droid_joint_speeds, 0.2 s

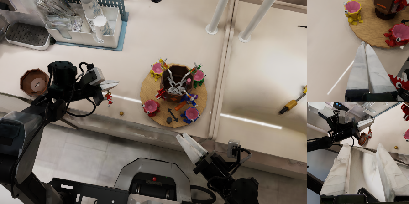R joints 48 87 -24 -59 -1 55, 263 -42 287, 65 76 -9, 33 -39 -86, 33. L joints -1 110 -57 -13 -45 36, 424 208 173, 51 -69 -52, -82 -57 -6, 4. Camera 164 24 935, 27 5 -96, 17 -99 0

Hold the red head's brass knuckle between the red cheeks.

[0.04, 0.05, 0.03, -0.12, -0.05, 0.02, 0.68, -0.56, -0.29, -0.01, -0.14, -0.09, -0.09, 1.00]
